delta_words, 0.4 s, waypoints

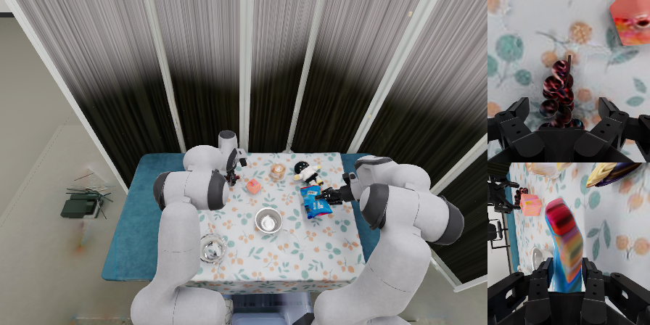R 370 1049 606, -80 59 8, 59 81 -5, 35. L -67 1121 781, 1 100 -2, 29 -2 -96, 85. Camera 1150, 0 78 62, 100 -1 0

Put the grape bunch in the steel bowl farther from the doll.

R right 20 down 36 near 8 tipnear 1 ccw 4 close 35 L down 14 away 8 tipaway 1 cw 1 close 4
